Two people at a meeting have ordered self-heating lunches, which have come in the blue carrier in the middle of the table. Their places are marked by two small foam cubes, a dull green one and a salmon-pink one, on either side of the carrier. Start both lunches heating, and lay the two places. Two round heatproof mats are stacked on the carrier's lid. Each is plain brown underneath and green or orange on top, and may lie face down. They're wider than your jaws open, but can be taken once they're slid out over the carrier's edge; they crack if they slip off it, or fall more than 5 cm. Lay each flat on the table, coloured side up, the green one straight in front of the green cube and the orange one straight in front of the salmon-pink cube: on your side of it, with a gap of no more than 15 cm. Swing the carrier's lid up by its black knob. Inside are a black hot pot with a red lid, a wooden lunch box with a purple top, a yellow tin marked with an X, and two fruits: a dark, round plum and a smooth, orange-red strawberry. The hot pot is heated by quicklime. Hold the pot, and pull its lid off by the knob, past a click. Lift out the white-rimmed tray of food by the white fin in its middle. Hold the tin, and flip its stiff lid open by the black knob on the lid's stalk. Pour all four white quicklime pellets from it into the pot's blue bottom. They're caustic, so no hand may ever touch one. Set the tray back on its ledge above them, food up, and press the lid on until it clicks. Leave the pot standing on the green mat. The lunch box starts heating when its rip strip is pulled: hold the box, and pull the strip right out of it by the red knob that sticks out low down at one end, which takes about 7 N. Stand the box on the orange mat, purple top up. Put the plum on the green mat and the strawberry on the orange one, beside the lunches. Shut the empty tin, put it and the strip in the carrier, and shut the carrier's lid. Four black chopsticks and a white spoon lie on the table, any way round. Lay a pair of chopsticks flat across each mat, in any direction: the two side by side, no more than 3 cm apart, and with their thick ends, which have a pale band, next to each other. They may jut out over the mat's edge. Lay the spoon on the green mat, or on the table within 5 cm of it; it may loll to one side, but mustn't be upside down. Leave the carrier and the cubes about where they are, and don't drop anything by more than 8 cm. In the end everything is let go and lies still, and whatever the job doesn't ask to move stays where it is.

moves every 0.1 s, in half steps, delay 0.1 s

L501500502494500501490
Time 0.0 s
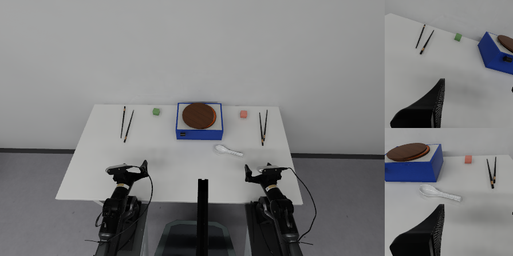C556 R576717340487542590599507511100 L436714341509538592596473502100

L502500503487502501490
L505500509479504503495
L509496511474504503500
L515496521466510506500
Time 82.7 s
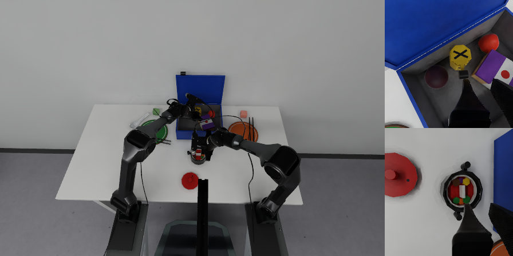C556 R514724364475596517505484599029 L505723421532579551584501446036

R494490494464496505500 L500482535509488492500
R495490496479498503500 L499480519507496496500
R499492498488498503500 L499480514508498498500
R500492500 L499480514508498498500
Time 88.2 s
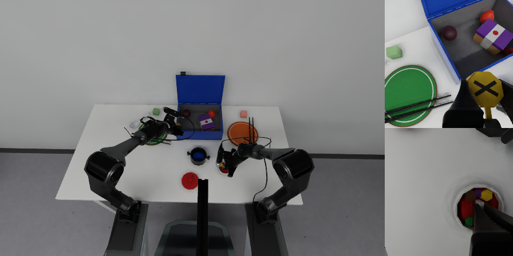C556 R544745348474596506522500598006 L478714384530577556588500452043

R504500502 L431584399502494499490
R504500502 L441588414
R504502502 L449588428503496498490
R504502502 L470576457
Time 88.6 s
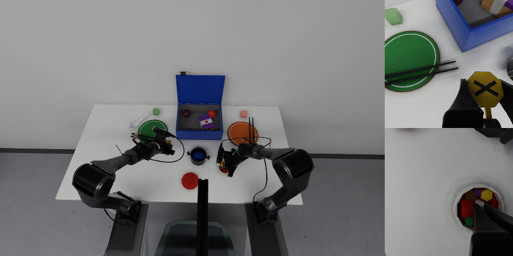C556 R544745348474596506522500598006 L468729368529578556589500454043

L487564482
L498550497
L499540498
L498526497
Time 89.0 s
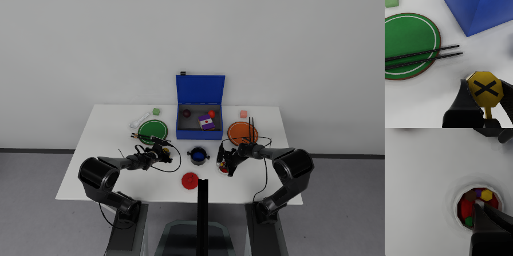C556 R544745348474596506522500597006 L466738366529576558589500455043

L497516495
L496510493
L495508491
L495508491
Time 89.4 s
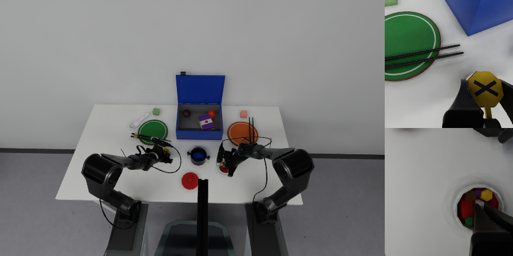C556 R544745348474596506522500598006 L467739367530575559589500455043

L497508490
L499506494
L500504496
hold
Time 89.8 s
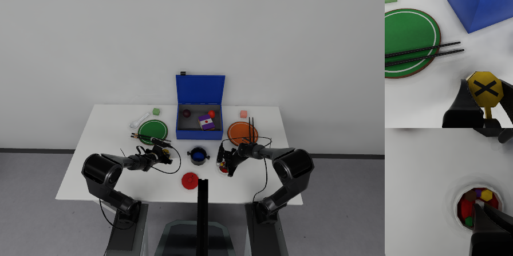C556 R544745348474596506522500598006 L466739366529576558589500455043

hold
R500500500500500500517 L499502498498500501514
R500500500500500500517 L499502498498500501513
R500500500500500500513 L499502498498500501510
